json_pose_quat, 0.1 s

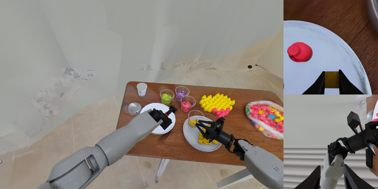R 504 -242 193, 57 81 11, 1 13 -99, 33. L 615 -120 25, 33 -47 -82, -83 -56 -1, 20. Base. Camera 157 58 819, 66 -2 -75, -2 -100 0
{"right": {"position": [0.504, -0.242, 0.193], "rotation": [0.718, -0.628, 0.224, -0.201], "gripper": 0.033}, "left": {"position": [0.615, -0.120, 0.025], "rotation": [0.139, 0.842, -0.448, 0.267], "gripper": 0.020}, "base": [0.000, 0.000, 0.000]}

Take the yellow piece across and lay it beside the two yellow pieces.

{"right": {"gripper": 0.034}, "left": {"rotation": [0.139, 0.842, -0.447, 0.267], "gripper": 0.040}}
